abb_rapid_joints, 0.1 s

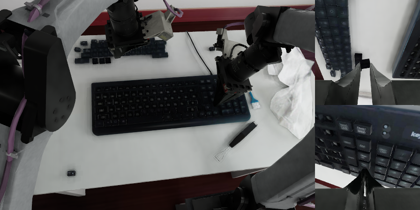R joints -14 105 65 -53 -20 -13, 268 -244 32, 3 34 -94, -3 -94 -34, 0. L joints -30 140 131 -74 5 58, 429 1 63, 6 -13 -99, -100 -3 -5, 14. Camera 45 -1 558, 40 -14 -91, -16 -98 8
T_ROB_R: MoveAbsJ [-14.1,104.5,64.6,-53.5,-19.8,-12.7], vmax, fine, tool0;
T_ROB_R: g_MoveTo 0.0;
T_ROB_L: MoveAbsJ [-29.9,140.5,131.2,-74.1,4.9,58.4], vmax, fine, tool0;
T_ROB_L: g_MoveTo 14.3;

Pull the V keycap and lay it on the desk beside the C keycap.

T_ROB_R: MoveAbsJ [-14.3,104.9,61.2,-51.7,-19.1,-12.9], vmax, fine, tool0;
T_ROB_L: MoveAbsJ [-27.4,145.1,135.1,-72.9,5.7,62.2], vmax, fine, tool0;
T_ROB_L: g_MoveTo 8.3;
